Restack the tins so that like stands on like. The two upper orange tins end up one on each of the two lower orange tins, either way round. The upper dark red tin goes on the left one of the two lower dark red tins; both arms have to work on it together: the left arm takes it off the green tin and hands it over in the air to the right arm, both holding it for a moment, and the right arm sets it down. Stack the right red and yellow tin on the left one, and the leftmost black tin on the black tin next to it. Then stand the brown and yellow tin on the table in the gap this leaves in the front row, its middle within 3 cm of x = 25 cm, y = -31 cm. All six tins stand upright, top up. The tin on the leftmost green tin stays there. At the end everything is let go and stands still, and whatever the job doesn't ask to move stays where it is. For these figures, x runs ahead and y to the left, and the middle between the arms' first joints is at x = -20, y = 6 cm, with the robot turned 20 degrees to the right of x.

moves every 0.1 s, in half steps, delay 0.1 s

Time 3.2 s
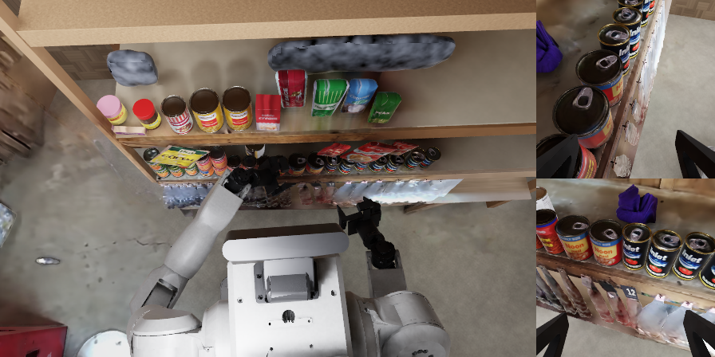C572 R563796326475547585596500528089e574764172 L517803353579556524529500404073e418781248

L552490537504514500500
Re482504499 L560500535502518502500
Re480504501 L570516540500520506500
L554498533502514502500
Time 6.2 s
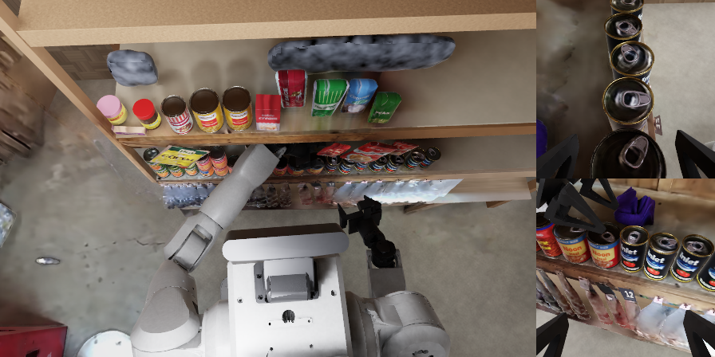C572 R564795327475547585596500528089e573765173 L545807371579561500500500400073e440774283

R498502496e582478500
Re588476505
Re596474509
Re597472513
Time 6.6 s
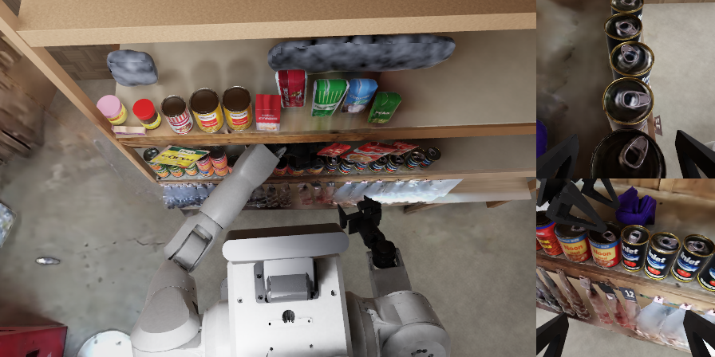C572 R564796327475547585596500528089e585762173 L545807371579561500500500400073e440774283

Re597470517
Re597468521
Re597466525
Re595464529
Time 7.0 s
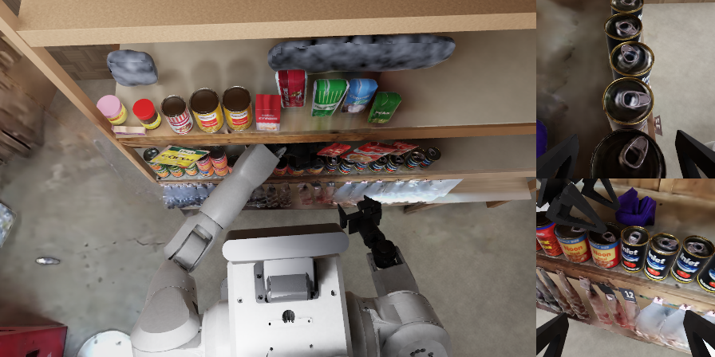C572 R564795327475546585596500529089e599758176 L545807371579561500500500400073e440774283

Re592464531
Re590462535
Re590462539
Re588460543
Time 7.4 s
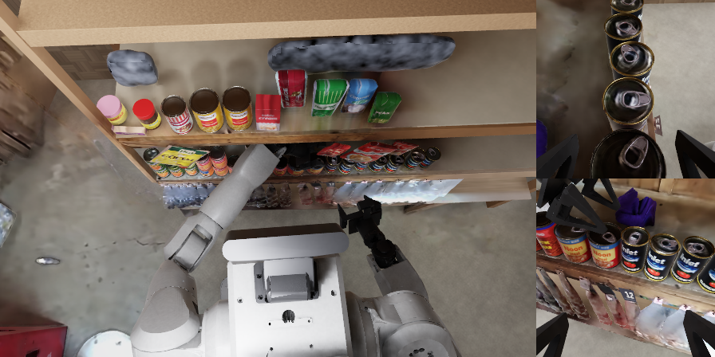C572 R564795327475546585596500529089e612753180 L545807371579561500500500400073e440774283

Re586458547
Re572464542
hold
hold
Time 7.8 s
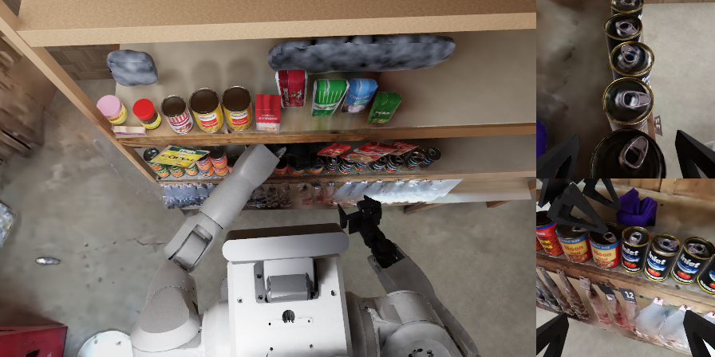C572 R564795327474546585596499529089e623747185 L545807371579561500500500400073e440774283

hold
hold
hold
hold
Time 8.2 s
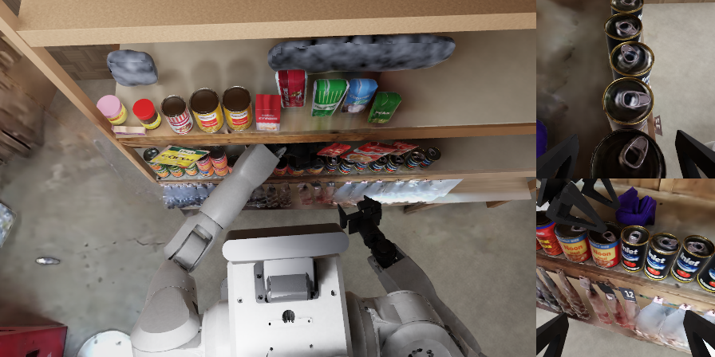C572 R564795327475547585596499529089e625746187 L545807371579561500500500400073e440774283

hold
hold
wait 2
L514512499
L530524500
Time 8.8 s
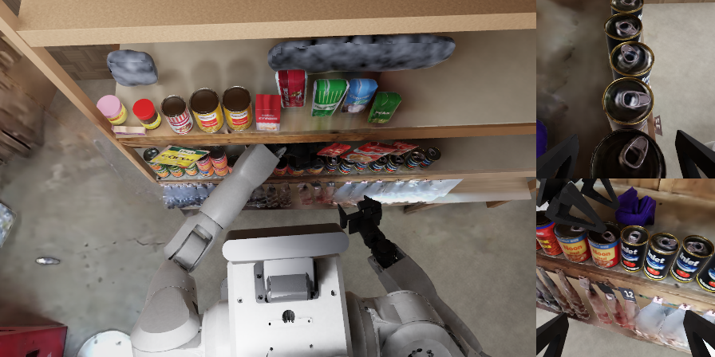C572 R564795327475547585596499528089e626746187 L545807371579561500500500400073e440774283

L548532499
L558532499
L552524501
L540518502
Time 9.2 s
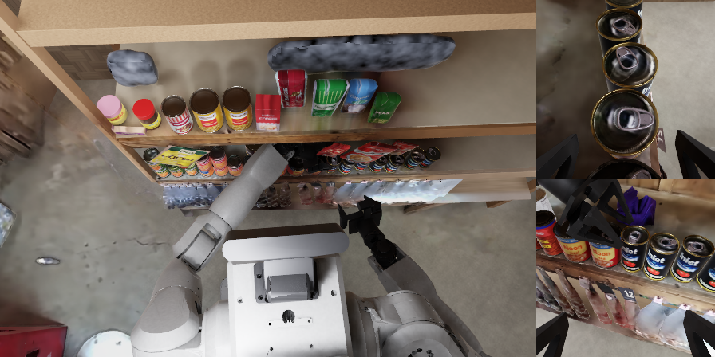C572 R564796327475547585596499528089e626746187 L554814370579561499500499400073e447774283

L524510505
L512508507
L504502506500500500471
L502500504500500500471
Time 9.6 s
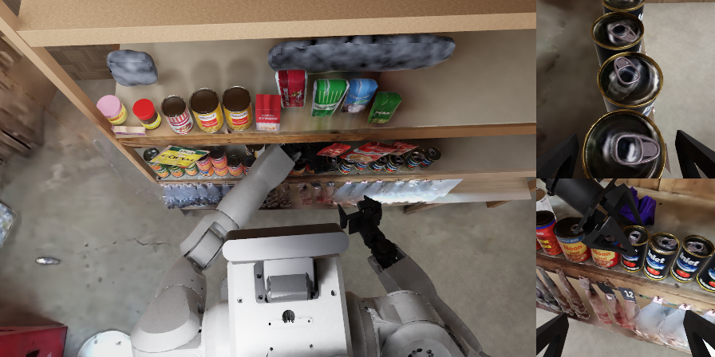C572 R564796327475547585596499528089e626746187 L558816370579561499499499400067e451774284

L500498504500498500483
L500498502500498498492
L500498502500500500492
L500498502500500500491
L500480502
L502464500
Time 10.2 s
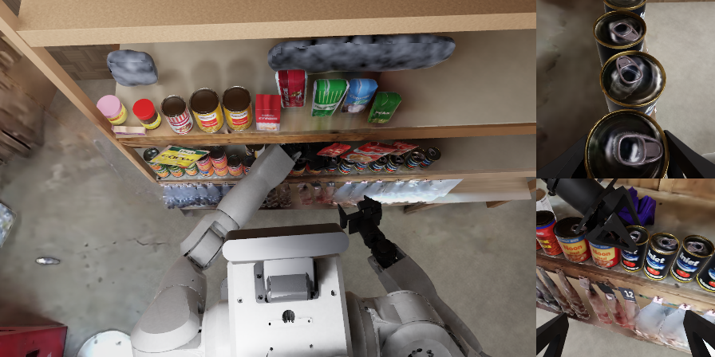C572 R564796327475547585596499528089e626746187 L558817371579561499500499400053e451773284

L502434500
L502410502
L498396506502500494490
L493392510503500488490
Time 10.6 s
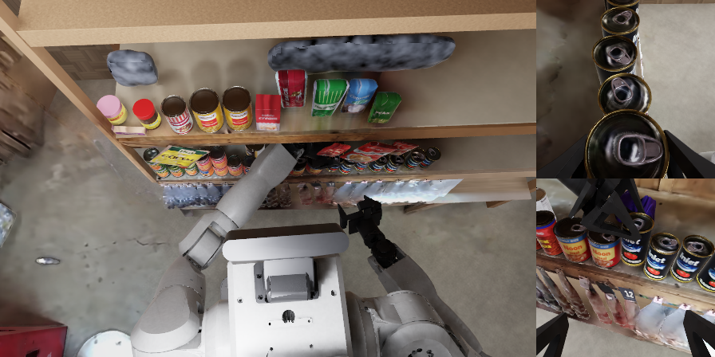C572 R564796327475547585596499528089e626746187 L559806369579562498500498400053e450773285

L492414506503500486490
L490444503501500490490
L492476500
L496490500
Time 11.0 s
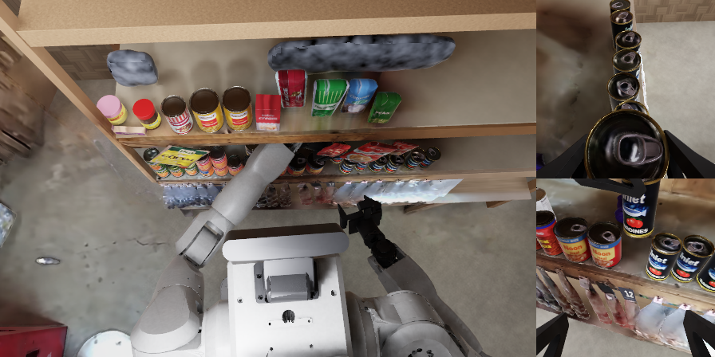C572 R564796327475547585596499528089e626746187 L559791371583556500499500400053e448773286

L498496500
L498496500
L498496498
hold
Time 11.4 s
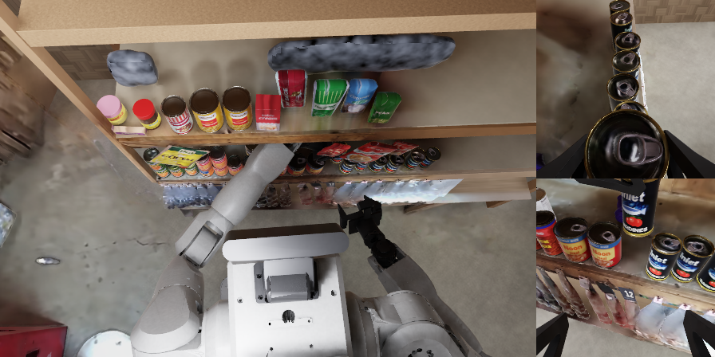C572 R564796327475547585596499528089e626746187 L559791371583556499499500400053e448773286

hold
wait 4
L516502499
L532502500
L550506499
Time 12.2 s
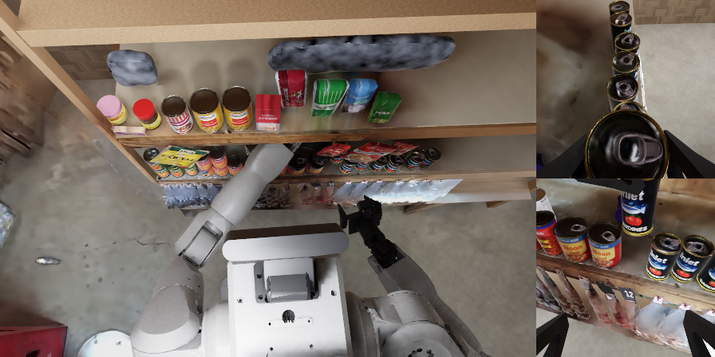C572 R564796327475547585596499528089e626746187 L559791371583556499500499400053e449772286

L564502497502500502490
L564500493
L556498497502502502490
L536508502502500506490
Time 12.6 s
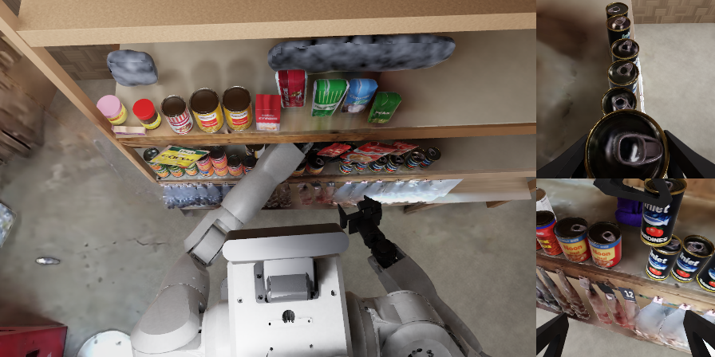C572 R564796327475547585596499528089e626746187 L568793369582557498499498400053e455772287

L520516507501498510490
L510516507502498508490e497488518
L508512504502500506490e493488518
L502506504502502504518
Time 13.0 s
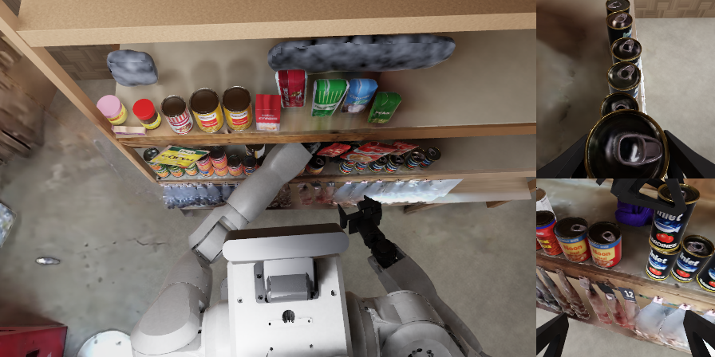C572 R564796327475547585596499528089e626746187 L572795370580560499500499400053e458770289

L498504504502500502518
L500502504502500502514
L500504502
L500506502
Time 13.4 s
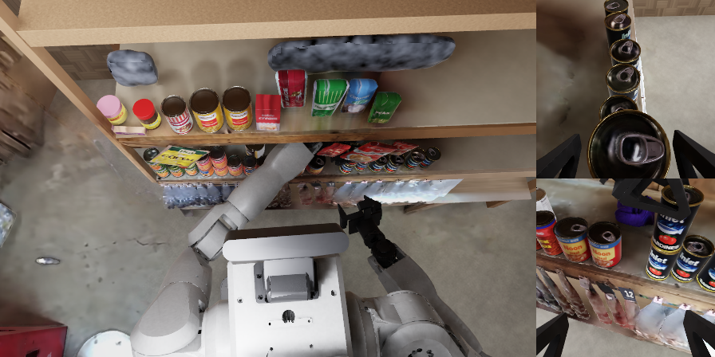C572 R564796327475547585596499528089e626746187 L573795370580560499499500400070e457770290

L500506502
hold
L482500501
L464494500500498500500
L440494499500496500509
L422500502500496502509
L438512497498496504506
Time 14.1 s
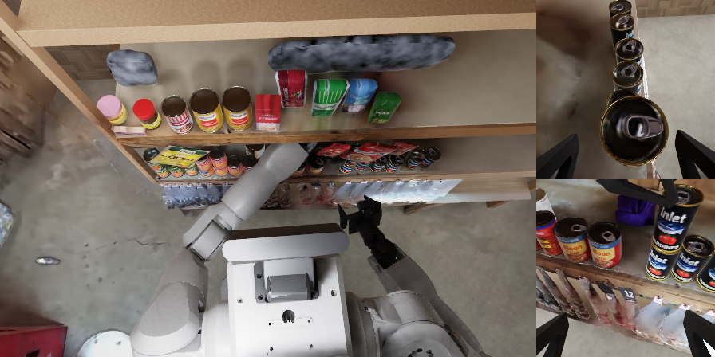C572 R564796327475547585596499528089e626746187 L567791371580560501500502400075e452770290

L440524495498496506505
L436528495498496506505
L448524495
L442530499498496506508
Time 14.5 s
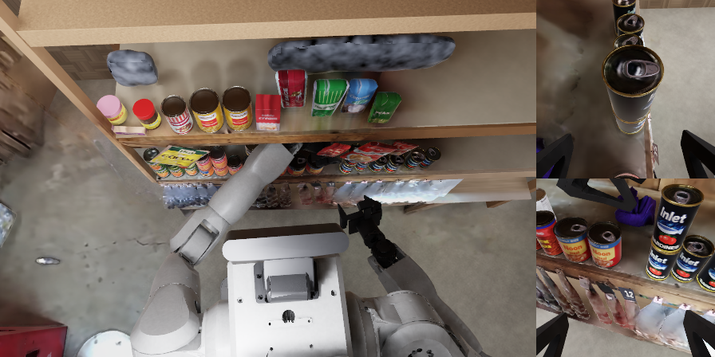C572 R564796327475547585596499528089e626746187 L555794370578562502502501400082e443772287

L434538500498494508508
L434540496499494510505
L442538497500496508500
L452530497500498506500
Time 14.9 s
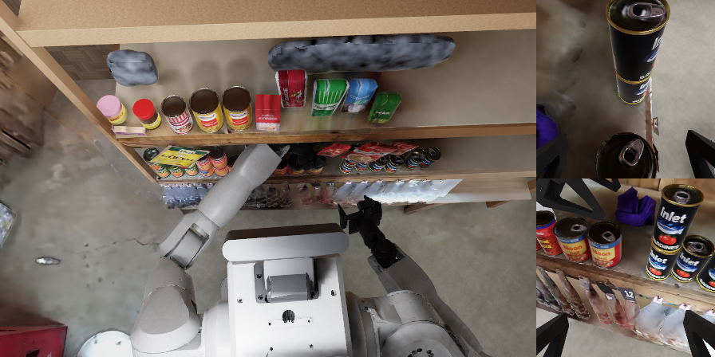C572 R564796327475547585596499528089e626746187 L544800371575566504505500400089e436772284

L462524498500498506500
L468518498
L474516497500498504500
L482512497
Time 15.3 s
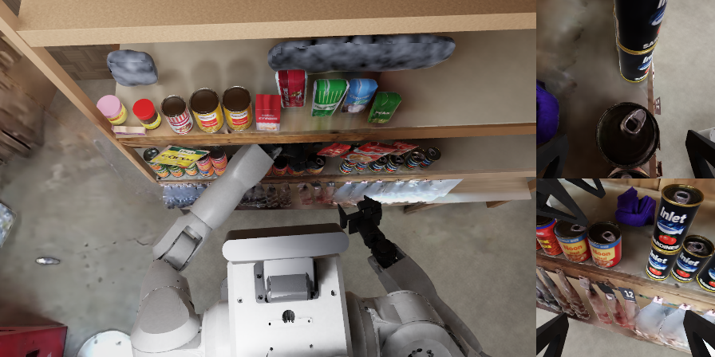C572 R564796327475547585596499528089e626746187 L537804371573568505507500400089e432773283

L484512497
L486510497
L484512497500498502500
L482512497
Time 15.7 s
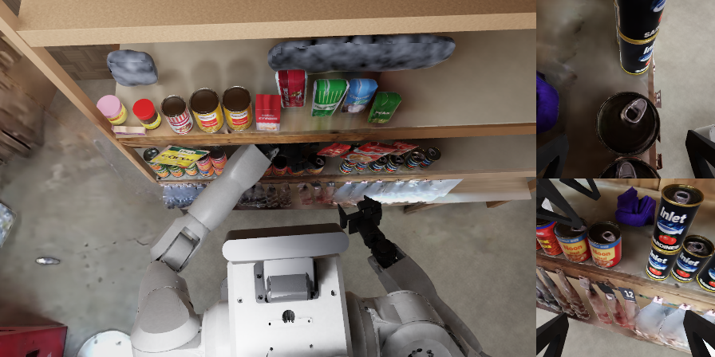C572 R564796327475547585596499528089e626746187 L535805371572569505508500400089e430773282

L482512497
L488508499
L494506500
L498504498
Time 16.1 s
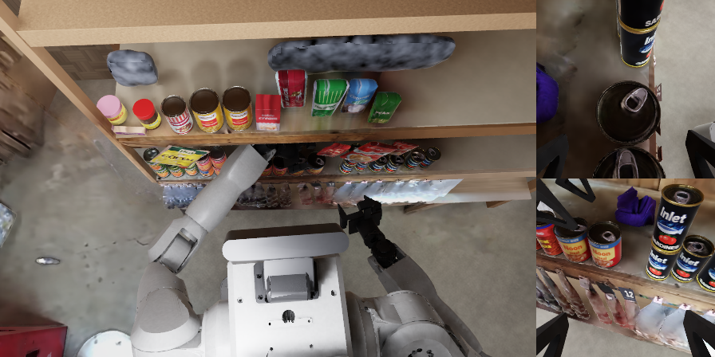C572 R564796327475547585596499528089e626746187 L533806371572569506508500400089e429773281

L500504498
L498504498
L498504498
hold
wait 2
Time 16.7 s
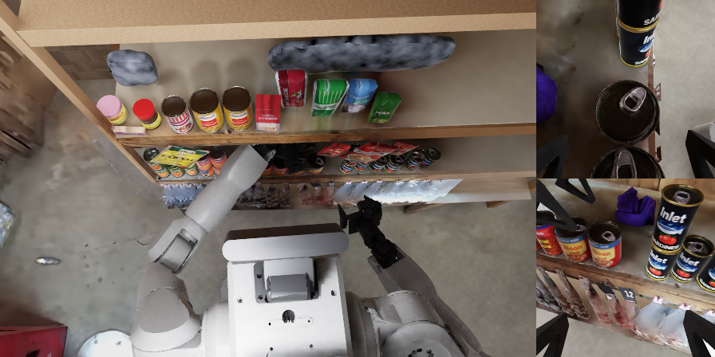C572 R564796327475547585596499528089e626746187 L533807370572569506508500400089e429773281

hold
L512514501
L524528503500498502500
L538542504
L552546499
L552538495
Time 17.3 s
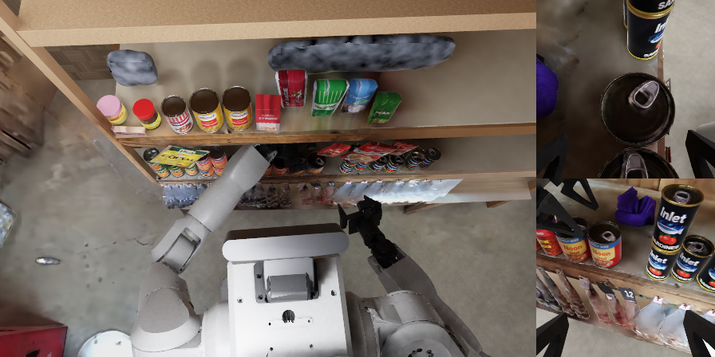C572 R564796327475547585596499528089e626746187 L534813372570571507510501400089e432773281

L540528498498498498500
L526516499
L516512499
L510506499500500500470
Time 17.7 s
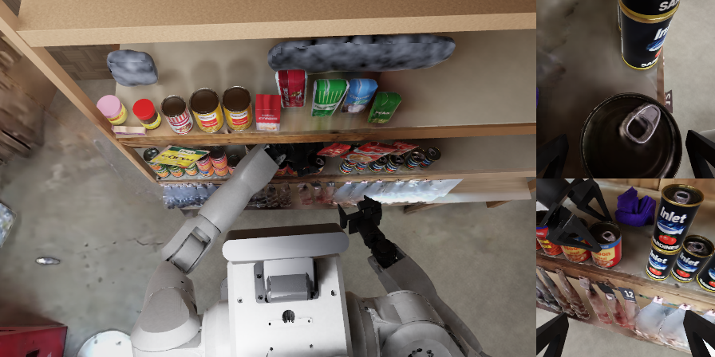C572 R564796327475547585596499528089e626746187 L541818371571570507510500401089e437774281

L508500500500500500470
L508498500500500500482
L506498500500500500492
L506498500500500500492
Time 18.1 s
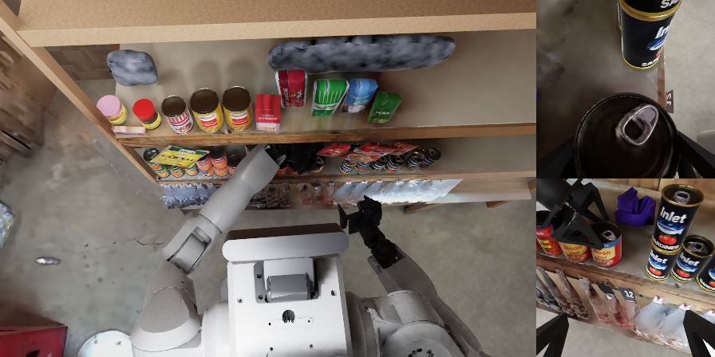C572 R564796327475547585596499528089e626746187 L541819372571570507510500401068e438775281

L506498500500500500492
L510482499
L512466499
L510436499500502496490
L510408501502502492490
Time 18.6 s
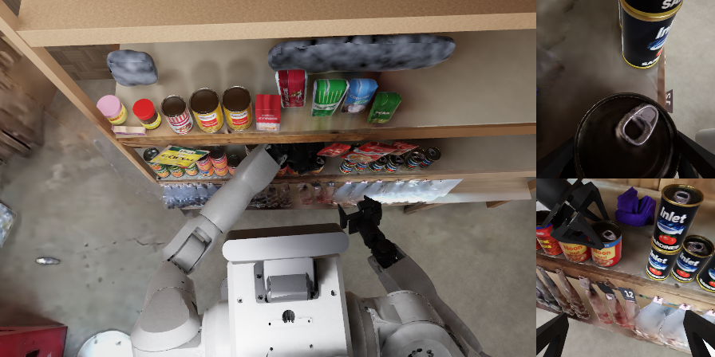C572 R564796327475547585596499528089e626746187 L541818371569572507511499401068e438774281

L506394504503502490490
L499394510505500490490
L498420508502500492490
L496444504
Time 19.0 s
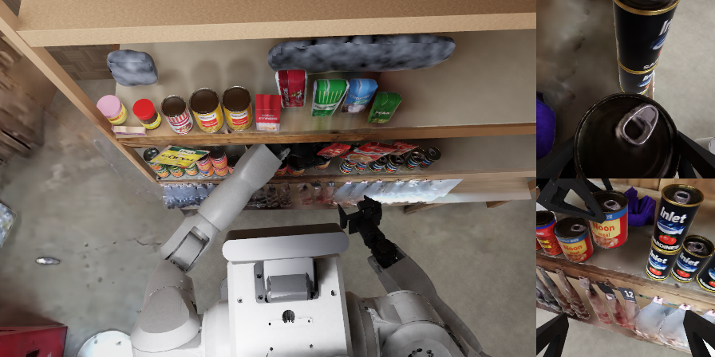C572 R564796327475547585596499528089e626746187 L544801371573568507510500401068e437774282

L498472500
L500482498
L500486502
L500486502
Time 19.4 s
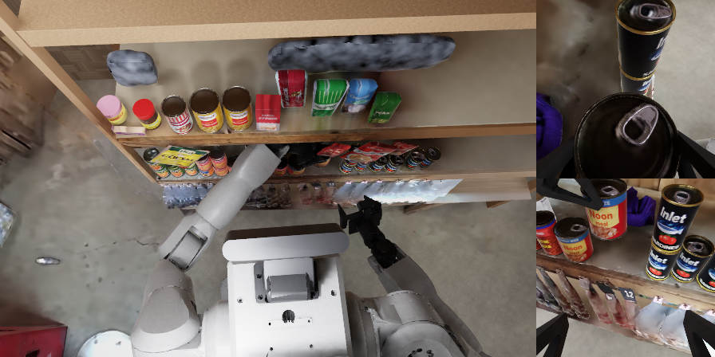C572 R564796327475547585596499528089e626746187 L544797371574567508511499401068e436773283

L500488502
L498488502
L498488502
L500492502
L500496502
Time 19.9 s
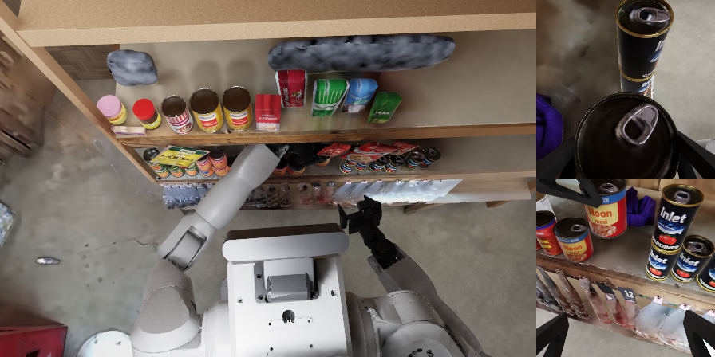C572 R564796327475547585596499528089e626746187 L543796371574567507510499401068e436773283

hold
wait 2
L480502497
L458502498
L432506498
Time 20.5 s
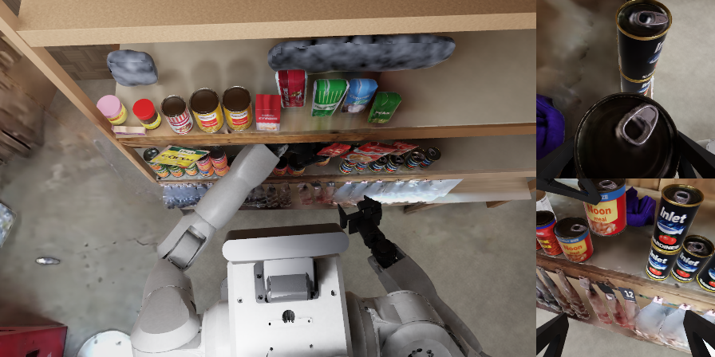C572 R564796327475547585596499528089e626746187 L542795371575566507510500400068e434773283

L416514497500498504490
L440512495
L454512494
L458510494498500502490
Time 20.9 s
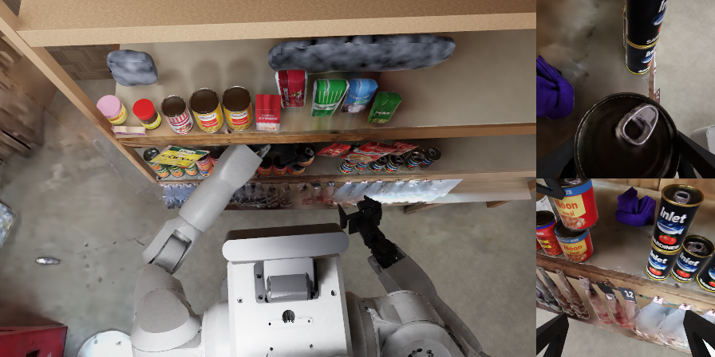C572 R564796327475547585596499528089e626746187 L528796371573568508511500401068e425772281

L470514490498502504490
L476524497500500506490
L486528499500500506490
L494528500500500506490
